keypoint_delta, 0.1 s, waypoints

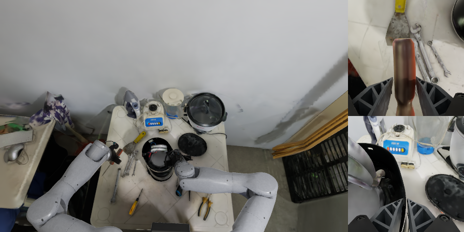R 8 1110 387, -21 70 68, 96 3 26, 5. L -336 1196 391, 9 97 24, 82 6 -57, 29. Camera 1344, 1 87 49, 100 -1 0

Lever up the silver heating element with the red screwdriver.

R501500500504500502495500500 L495547532468503494512509458
